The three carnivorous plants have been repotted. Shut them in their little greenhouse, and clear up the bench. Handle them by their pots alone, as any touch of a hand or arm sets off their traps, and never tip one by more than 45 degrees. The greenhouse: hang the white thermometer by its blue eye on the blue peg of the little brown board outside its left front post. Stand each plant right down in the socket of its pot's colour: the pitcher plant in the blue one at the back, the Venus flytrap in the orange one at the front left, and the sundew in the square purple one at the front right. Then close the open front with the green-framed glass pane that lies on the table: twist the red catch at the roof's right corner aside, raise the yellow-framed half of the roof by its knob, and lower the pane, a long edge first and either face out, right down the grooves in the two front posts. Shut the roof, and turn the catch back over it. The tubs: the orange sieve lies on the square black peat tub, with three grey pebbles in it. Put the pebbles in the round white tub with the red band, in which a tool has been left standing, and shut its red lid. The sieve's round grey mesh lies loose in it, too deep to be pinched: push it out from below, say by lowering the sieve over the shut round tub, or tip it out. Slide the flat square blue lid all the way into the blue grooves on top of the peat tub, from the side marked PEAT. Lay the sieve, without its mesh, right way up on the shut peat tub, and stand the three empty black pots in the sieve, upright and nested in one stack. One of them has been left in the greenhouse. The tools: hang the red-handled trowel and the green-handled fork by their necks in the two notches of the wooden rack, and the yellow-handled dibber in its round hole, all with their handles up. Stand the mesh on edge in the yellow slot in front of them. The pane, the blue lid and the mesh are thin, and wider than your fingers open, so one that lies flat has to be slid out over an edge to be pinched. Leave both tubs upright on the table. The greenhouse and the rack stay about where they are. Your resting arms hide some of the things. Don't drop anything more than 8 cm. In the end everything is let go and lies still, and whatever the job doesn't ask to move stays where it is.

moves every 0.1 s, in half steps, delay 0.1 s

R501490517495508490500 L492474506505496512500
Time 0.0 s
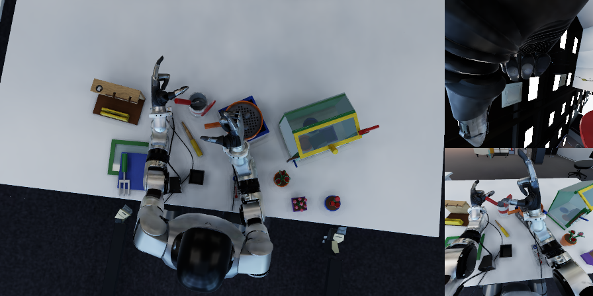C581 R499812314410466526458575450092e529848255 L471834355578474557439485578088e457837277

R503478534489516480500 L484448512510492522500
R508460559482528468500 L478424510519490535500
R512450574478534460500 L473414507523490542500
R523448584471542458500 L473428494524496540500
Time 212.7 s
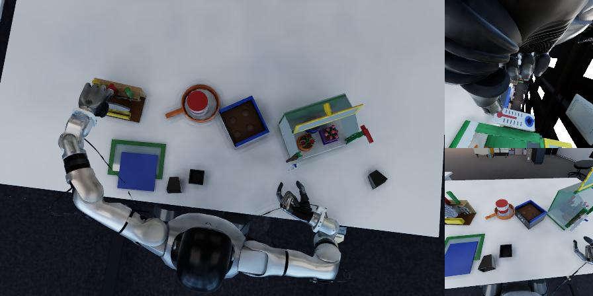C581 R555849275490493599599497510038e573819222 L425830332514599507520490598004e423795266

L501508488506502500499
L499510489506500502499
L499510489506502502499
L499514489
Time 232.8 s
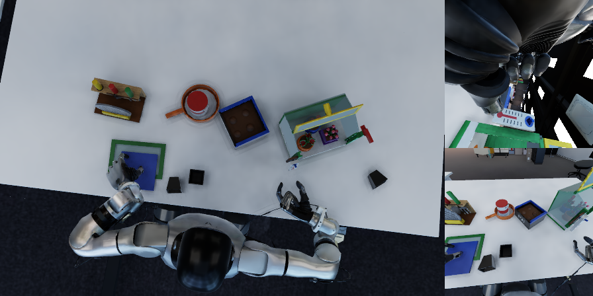C581 R555849275490493599599497510039e573819222 L438859292535585540421504561044e414820236

L476518460490496499500
L465518448489496501500
L466518446490498499500e499450448
L466516446490498499500e502446451
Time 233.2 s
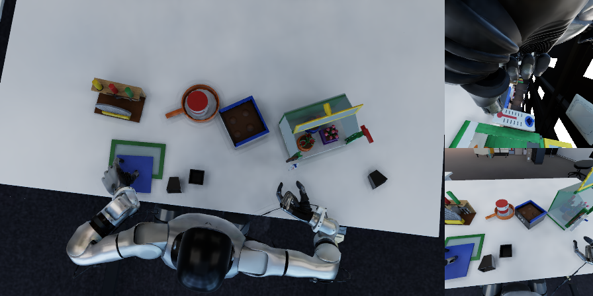C581 R555849275490493599599497510039e573819222 L434859288534584542419503559044e414816231

L466518444488498499500
L464518444488496497500
L462518443488496499500
L463518448488496499500
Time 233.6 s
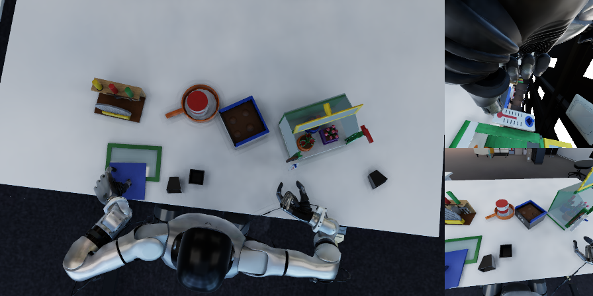C581 R555849275490493599599497510039e573819222 L429859281534584543419503559044e415807222

L467518455487494500500
L475518464487494500500
L482520470487494500500e503488497
L485520473487494500500e500490500
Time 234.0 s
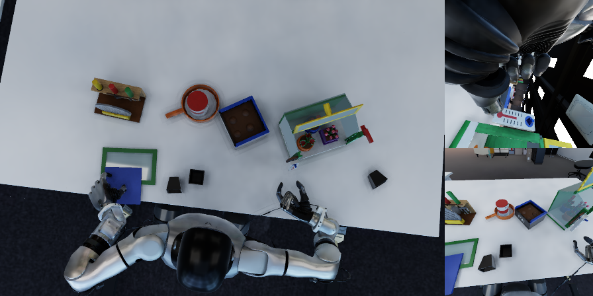C581 R555849275490493599599497510039e573819222 L426859278535583543420503559044e417804217

L487520473487494502500
L486520475485492500500
L486520475485492500500
L487520473485492500500
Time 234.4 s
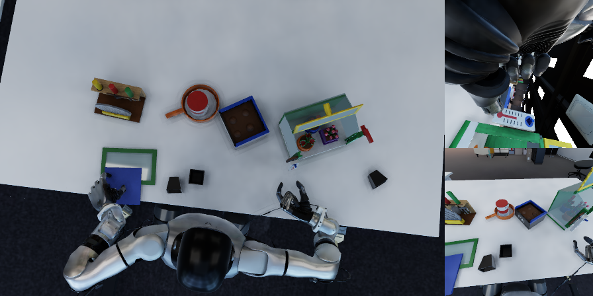C581 R555849275490493599599497510039e573819222 L426859278535583543420502560044e417803217

L487520473485492502500
L488520463485494500500
L491520454485494500500
L491518458485494500500
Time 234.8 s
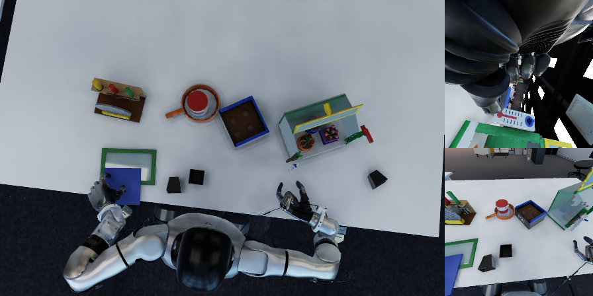C581 R555849275490493599599497510039e573819222 L425859277534584543419502559044e417803217

L495520467486496498500
L495520474486496498500
L495520474486494498500
L495520474486494498500
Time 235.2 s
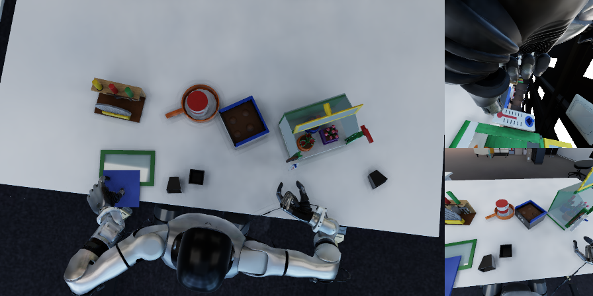C581 R555849275490493599599497510039e573819222 L425859275533584543419501559044e418802216

L495520474486494498500
L495520474486494498500
L495520474484494497500
L498508487490498497500
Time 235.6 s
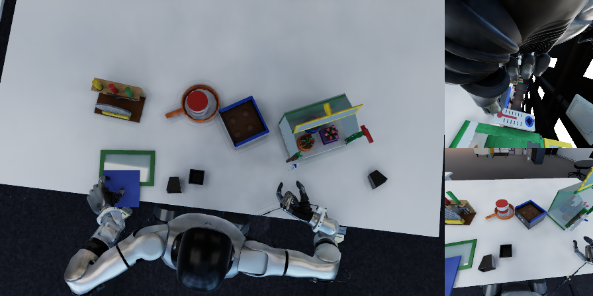C581 R555849275490493599599497510039e573819222 L425859275533584543419501559044e418802216

L500496500496498499500
L500484500
L501472498
L498468493493492490500
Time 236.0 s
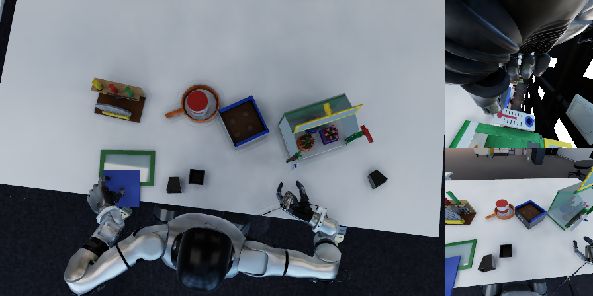C581 R555849275490493599599497510039e573819222 L425858275533585541419503559044e418801216

L494468492487486480500e512462493
L490468485477472464500e515456492
L487466480472462452500
L484466470473452444500
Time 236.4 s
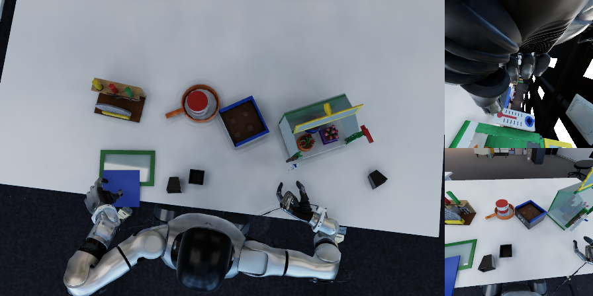C581 R555849275490493599599497510039e573819222 L425853273542584535416521551044e420794214

L481470459474448445500
L485482446481446444496
L487492436488446447500
L493512429501448446494
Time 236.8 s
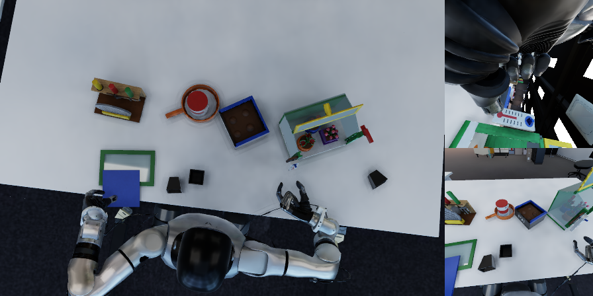C581 R555849275490493599599497510039e573819222 L422849266558572538419554522044e425790210

L499530425507452446495
L503544438514460444500
L504552449516464444500
L503550470515468440500
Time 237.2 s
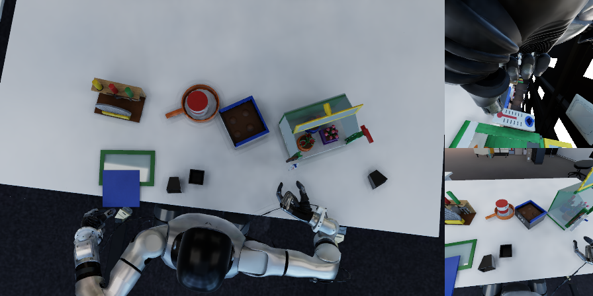C581 R555849275490493599599497510039e573819222 L422853256566547559438578507041e431795201

L501548482513468435500
L497538495506472437500
L494530498501472440500
L496520501498476449500
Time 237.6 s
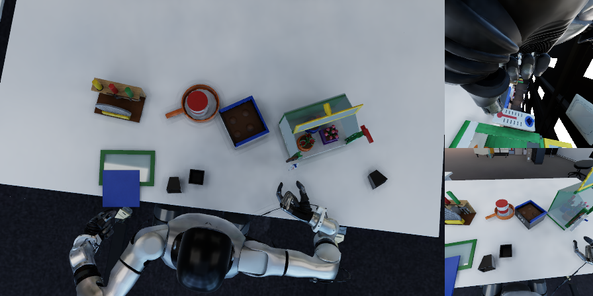C581 R555849275490493599599497510039e573819222 L423861255568517571468594509041e429805201

L496516501498478456500
L496510499497484468500
L497508497495488476500
L497504495496490486500
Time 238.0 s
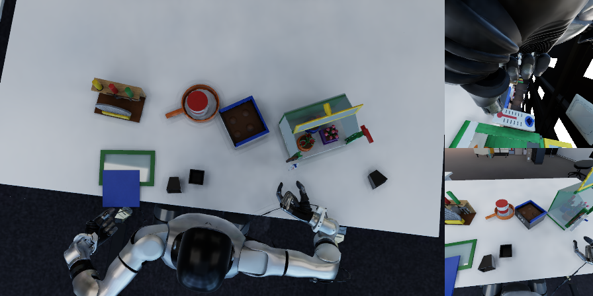C581 R555849275490493599599497510039e573819222 L423863257564501576490599507041e425810204

L498502493496492491500
L498500493497494495500
L498502493497496497500
L497500495
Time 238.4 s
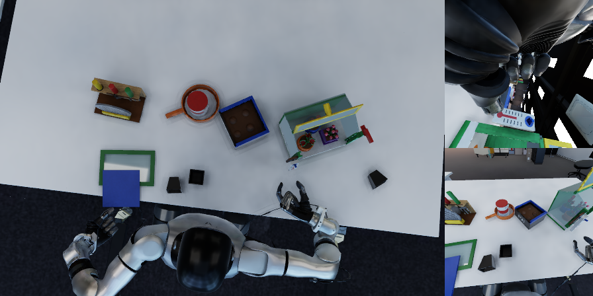C581 R555849275490493599599497510039e573819222 L423864257563499578494600506041e425811205

L497500495
L497500495
L499502496
hold
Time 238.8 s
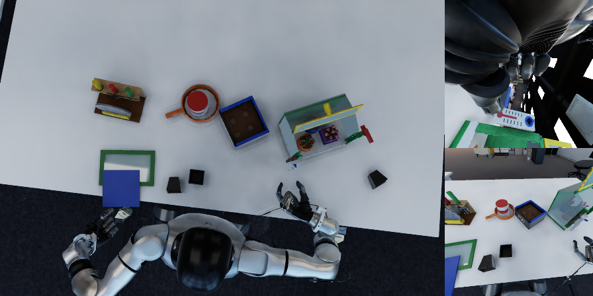C581 R555849275490493599599497510039e573819222 L422864257562499578495600505041e425810205

hold
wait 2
L507500510
L517500522
L525500530
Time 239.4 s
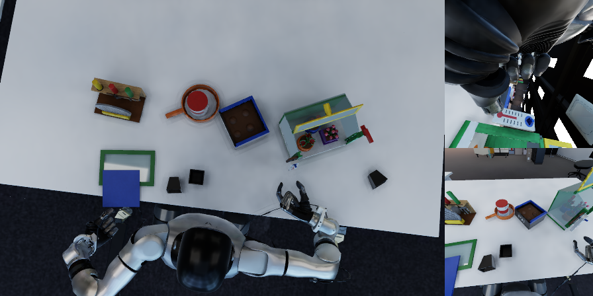C581 R555849275490493599599497510039e573819222 L423864257561500579494600504041e425811205

L528498533
L523496530504502499500
L519496526
L512498516
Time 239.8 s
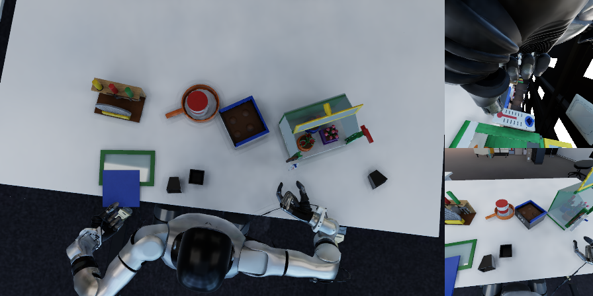C581 R555849275490493599599497510039e573819222 L426864261561500579495600504041e425812205

L508498509
L505498504501500498461
L505498504501502498461
L505498504501502498492
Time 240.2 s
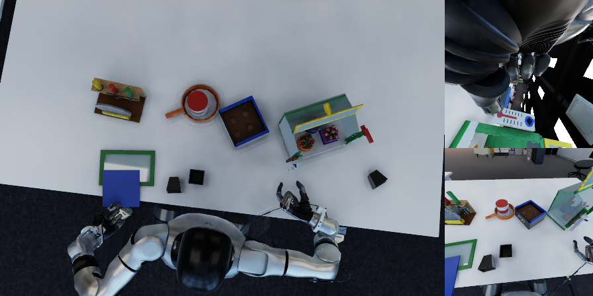C581 R555849275490493599599497510039e573819222 L427864263561499579495600505008e425813205

L505498504
L503498503
L503500503
hold
hold
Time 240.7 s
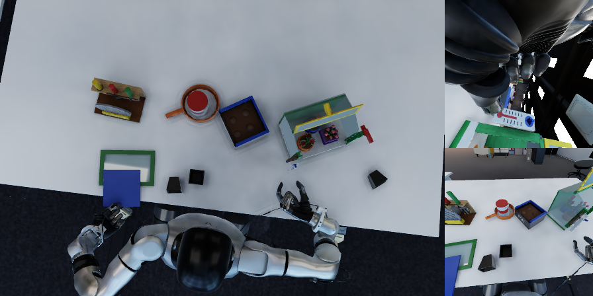C581 R555849275490493599599497510039e573819222 L427864263562499579496600505005e425813206

hold
hold
L500476500
L500454500
L512436501510504495499
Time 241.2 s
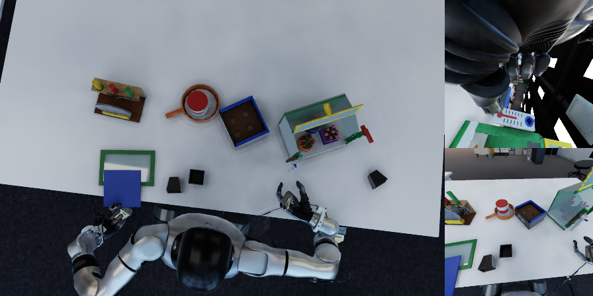C581 R555849275490493599599497510039e573819222 L428862262562500579496600504005e425812205

L527436502516508488499
L553426503529524473499
L574414505538538463499e506508493
L582416520538556463499e484520520
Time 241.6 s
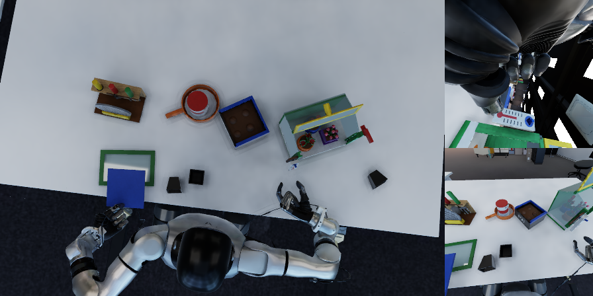C581 R555849275490493599599497510039e573819222 L434851262568484572508599514005e425807205

L580424532534568468499
L576444553523576484499
L570458566516574494499
L564480575507562506499
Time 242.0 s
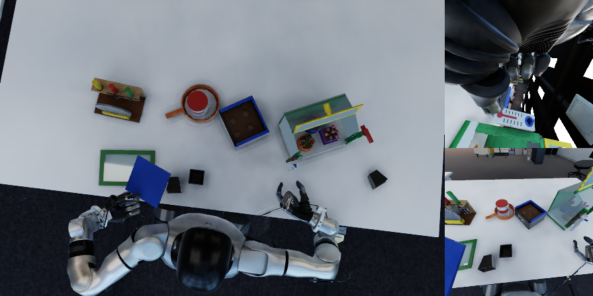C581 R555849275490493599599497510039e573819222 L449838270587462531531592524005e419810215

L555496576502550515499
L540508562497532516499
L529512552496520515499e502500586
L519516541495510511499e505516560
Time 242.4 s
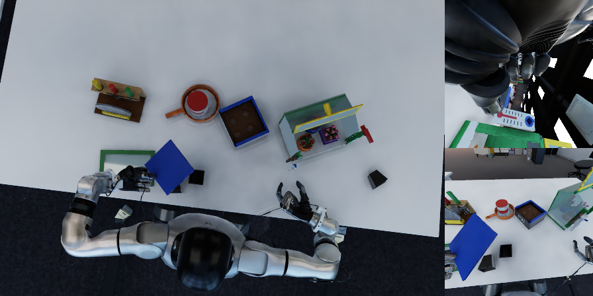C581 R555849275490493599599497510039e573819222 L460837282595470499530594517005e413808240

L519516535493510510499
L522524531489510516499
L527524537491512518499
L535528545488514519499
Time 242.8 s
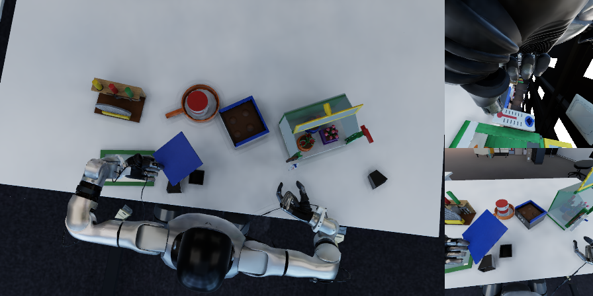C581 R555849275490493599599497510039e573819222 L465839289597477491524596513005e415811251

L539532551489514524499
L542538556488514528499
L542538556487512530499
L541534553488510526499
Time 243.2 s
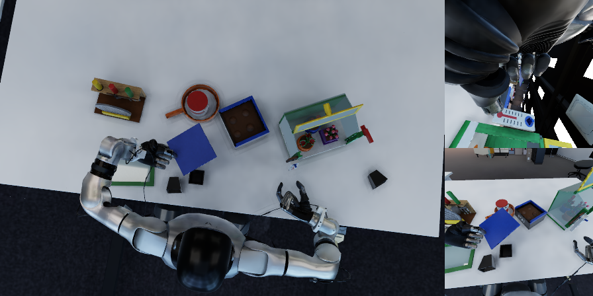C581 R555849275490493599599497510039e573819222 L474843298597488481514599506005e423817266

L534532547491506524499
L524522538494504519499e545478546
L518512530498502514499e534472533
L509504519500500506499
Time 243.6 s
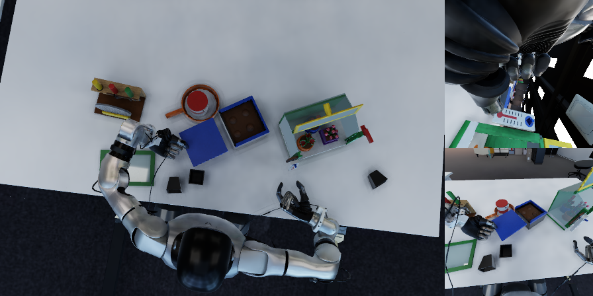C581 R555849275490493599599497510039e573819222 L481849305597499476500600500005e433817277

L507496510
L505488510
L507484510506500495499
L507484510507500496499
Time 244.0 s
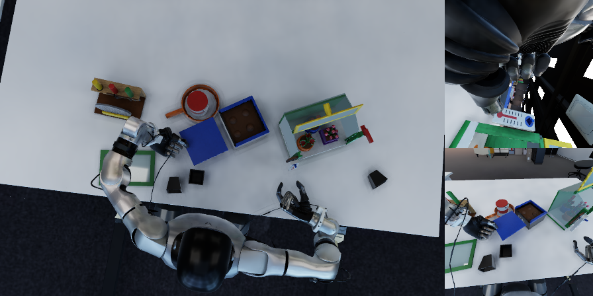C581 R555849275490493599599497510039e573819222 L481851305597501476498600497005e434815279

L505488510505500497499
L504490507
L503492505
hold
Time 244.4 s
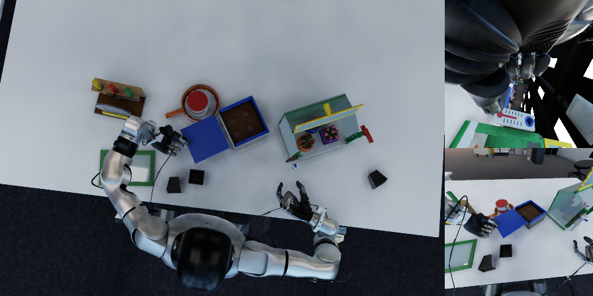C581 R555849275490493599599497510039e573819222 L482849307597500476500600500005e435814279

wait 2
Le498470501
Le497464503
hold
L501512490
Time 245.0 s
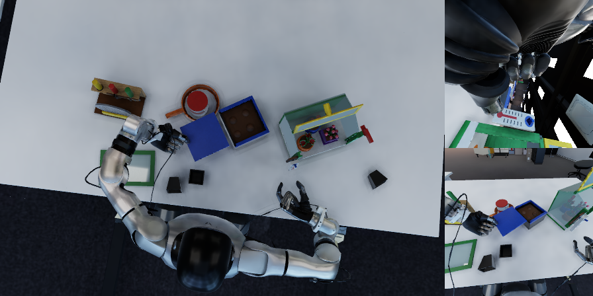C581 R555849275490493599599497510039e573819222 L482848307597501476499600501005e434811280

hold
L501492504
L501494504
hold
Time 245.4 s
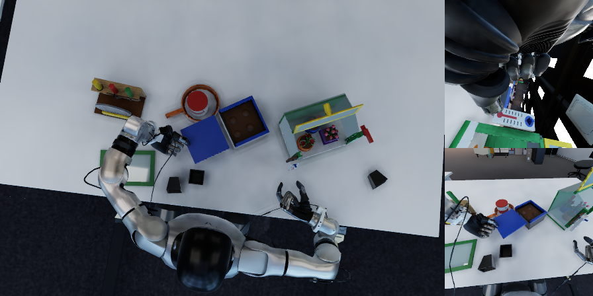C581 R555849275490493599599497510039e573819222 L482849306597501476499600499005e434811280

hold
hold
hold
L501500504501504502499
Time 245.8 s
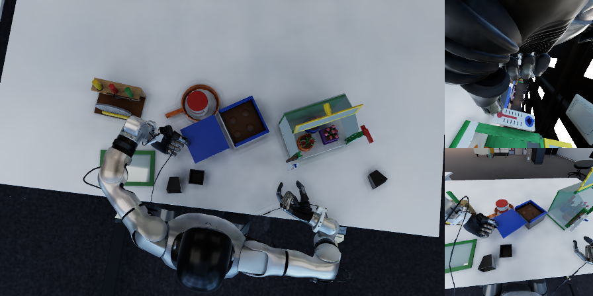C581 R555849275490493599599497510039e573819222 L482849307597501476499600500005e435810280

L504502507503508505499
L503506511504508507499
L501508511504508509499
L503508511502508509499
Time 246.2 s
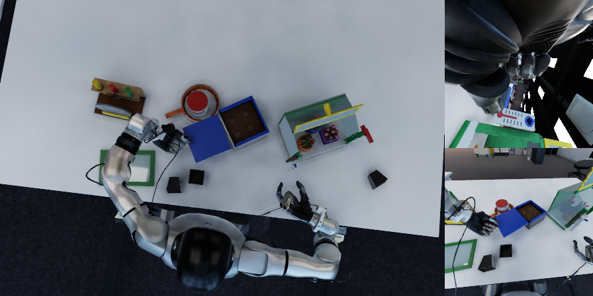C581 R555849275490493599599497510039e573819222 L483849307596502471498600502005e437810281

L505508512502506509499
L505510510500504508499
L504510509498500508499
L500510508497498510499
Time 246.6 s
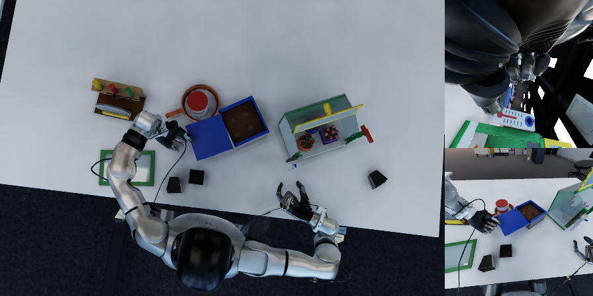C581 R555849275490493599599497510039e573819222 L485849309594506467495600502005e441809283

L498510506497498512499
L496508505497498510499
L494506505498500508499
L494504507e509488505
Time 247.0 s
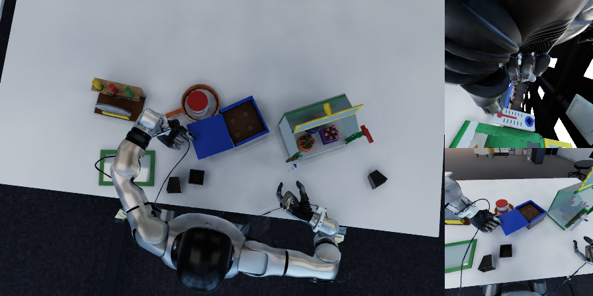C581 R555849275490493599599497510039e573819222 L485850310594509468491600501005e443809285

L494504505
L494506505
L495506503499498504499
L496506505498498506499
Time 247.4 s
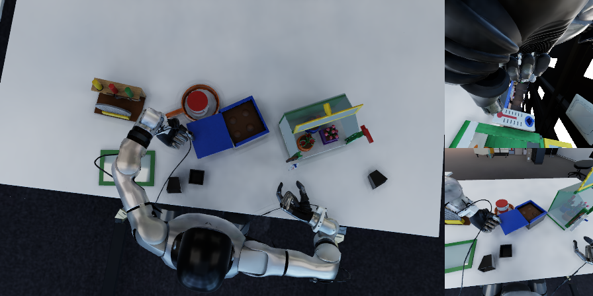C581 R555849275490493599599497510039e573819222 L485850310594509467490600501005e445807285

L499506504498496506499
L499506502
L499504502
L500506500
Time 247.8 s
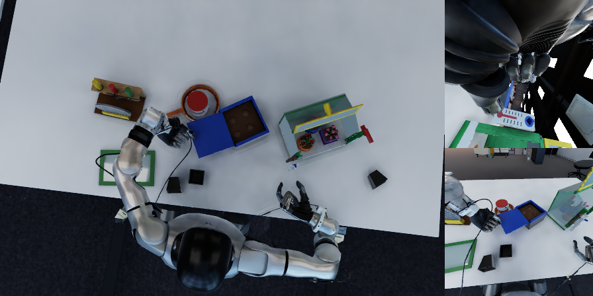C581 R555849275490493599599497510039e573819222 L486850311594510468490599500005e445807285

L500506500
L500506500499496504499
L502506501
L502506501
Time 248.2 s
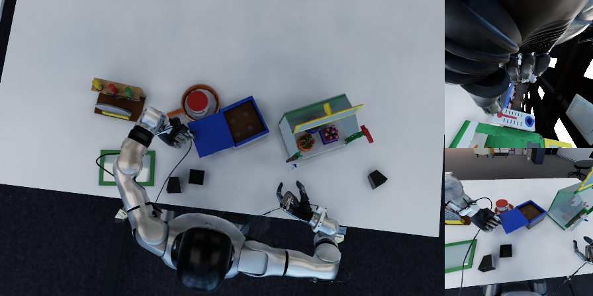C581 R555849275490493599599497510039e573819222 L486850311595510469489599500005e445807285

L502506501
L502506501499496504499
L500506500
L501504498
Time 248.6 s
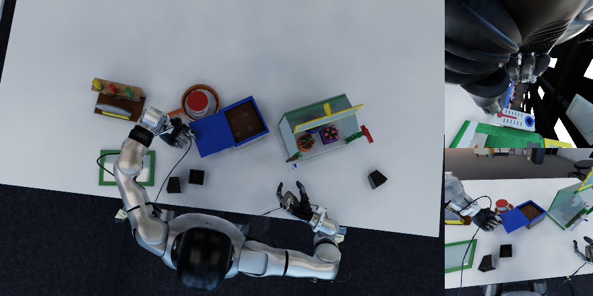C581 R555849275490493599599497510039e573819222 L487850311595510470489599500005e446807285

L501506498499498502499
L501506498
L498506499
L498506499499496502499
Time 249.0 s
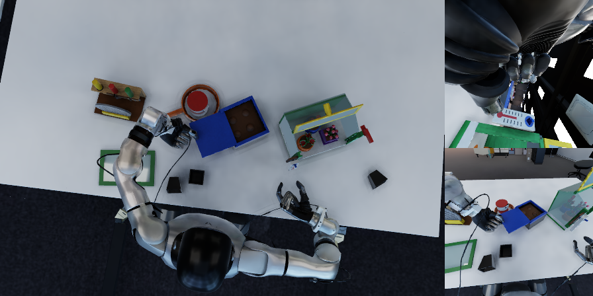C581 R555849275490493599599497510039e573819222 L488850311595510471489599500005e445808285

L501506498
L501506498
L498506499
L498506499
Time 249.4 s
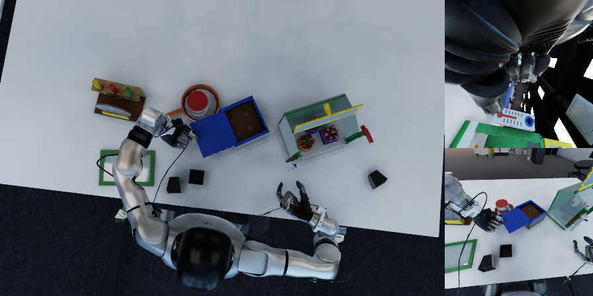C581 R555849275490493599599497510039e573819222 L488850311596510473490599500005e445808285

L499506498499498502499
L501506498
L502504499500498500499
L501504498
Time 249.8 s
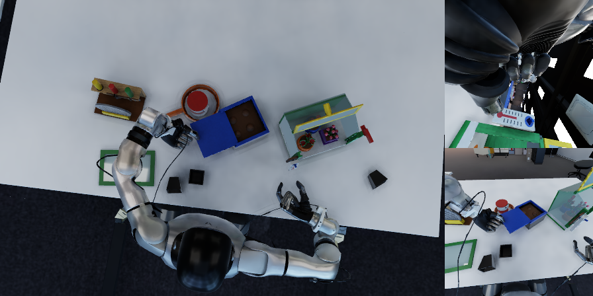C581 R555849275490493599599497510039e573819222 L489850311596509474490600500005e444809285

L502502499
L502502499500498500499
L501504498
L503502497
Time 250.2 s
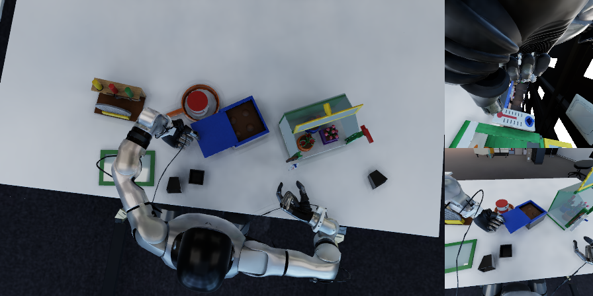C581 R555849275490493599599497510039e573819222 L489850311596509475491600500005e444809285

L502504499500498500499
L502502499
L502502499
hold
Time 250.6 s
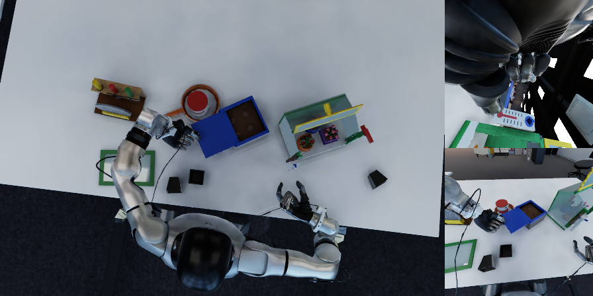C581 R555849275490493599599497510039e573819222 L489850311597509476491600500005e443809285

Le497510497
Le497510497
hold
hold
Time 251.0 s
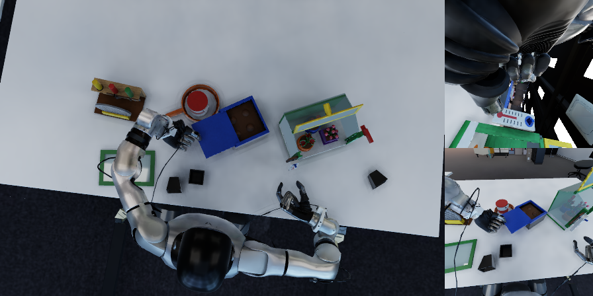C581 R555849275490493599599497510039e573819222 L490850311597508476492600500005e443810284

hold
hold
L508502502504498499499
L515500506506498495499
